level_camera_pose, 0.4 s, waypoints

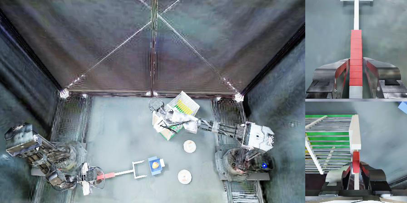R 70 961 351, -22 94 26, -74 1 -67, 14. L -252 1108 89, 70 70 15, 20 0 -98, 20. Camera 1144, 2 90 44, 100 -2 0
R518740338478594526426501433014 L437777272570570515520500402020

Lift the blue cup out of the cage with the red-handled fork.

R518740338478594526426501433000 L437777273570570515521500402000
